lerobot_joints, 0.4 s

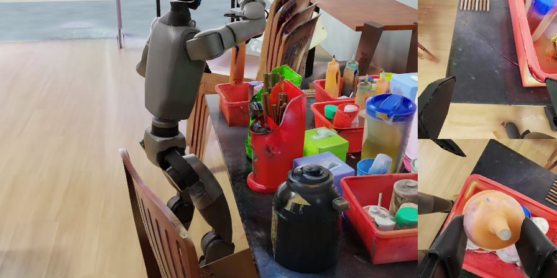R joints -116 -13 64 31 40 59 65, 274 127 271, -8 52 -85, 99 14 0, 37. L joints 4 29 44 -27 3 54 -69, 224 279 144, 73 -30 -61, -35 -94 5, 82. Camera -654 -1426 756, 42 80 -43, 89 -46 0
{"right_j1.pos": -115.9, "right_j2.pos": -13.2, "right_j3.pos": 63.9, "right_j4.pos": 31.0, "right_j5.pos": 40.0, "right_j6.pos": 58.7, "right_j7.pos": 65.0, "right_grip.pos": 45, "left_j1.pos": 3.9, "left_j2.pos": 29.0, "left_j3.pos": 43.6, "left_j4.pos": -27.4, "left_j5.pos": 2.8, "left_j6.pos": 53.6, "left_j7.pos": -69.0, "left_grip.pos": 100}

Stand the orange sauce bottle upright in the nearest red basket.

{"right_j1.pos": -103.5, "right_j2.pos": -6.6, "right_j3.pos": 67.2, "right_j4.pos": 34.1, "right_j5.pos": 35.4, "right_j6.pos": 53.2, "right_j7.pos": 56.1, "right_grip.pos": 0, "left_j1.pos": 3.9, "left_j2.pos": 29.0, "left_j3.pos": 43.6, "left_j4.pos": -27.4, "left_j5.pos": 2.8, "left_j6.pos": 53.6, "left_j7.pos": -69.0, "left_grip.pos": 100}
